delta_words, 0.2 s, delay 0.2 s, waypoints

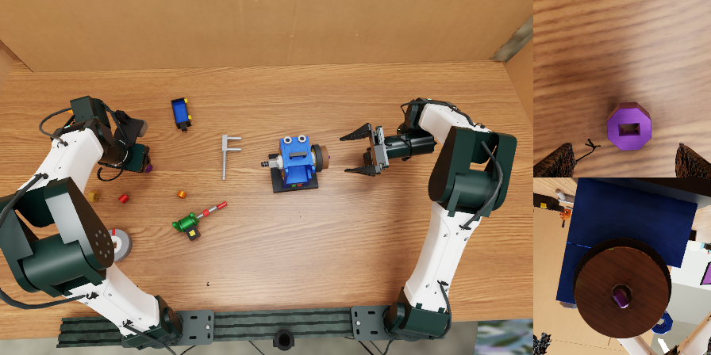R 205 682 330, -96 26 -5, 11 22 -97, 72. L -334 725 333, 3 96 27, 98 2 -18, 46. Camera 785, 1 93 37, 100 -1 0

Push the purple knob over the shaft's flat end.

R left 1 tipaway 0 open 1 L right 4 down 21 near 3 tipnear 1 ccw 3 tipright 1 open 1
